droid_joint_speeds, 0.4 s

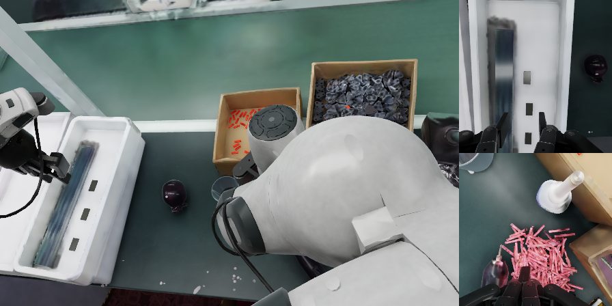R joints 16 19 8 -138 -4 155 -24, 444 -92 38, -2 1 -100, 77 -64 -2, 1. L joints 37 -14 -28 -144 -8 131 18, 436 376 219, 0 0 -100, -5 -100 0, 40. Camera 153 -195 866, 45 28 -85, 13 -96 -25

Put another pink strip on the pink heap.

[-0.01, 0.01, 0.01, 0.01, 0.01, -0.02, -0.01, 0.80, 0.00, 0.00, 0.00, 0.00, 0.00, 0.00, 0.00, 0.55]
